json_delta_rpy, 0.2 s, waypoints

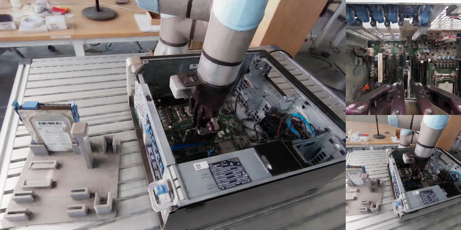R 456 -93 95, -1 -3 -100, -100 1 1, 15. Camera 740 -303 492, -63 30 -72, 31 94 12

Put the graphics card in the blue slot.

{"arm": {"position": {"x": -0.1, "y": -0.7, "z": -3.2}, "grip": 0.00}}
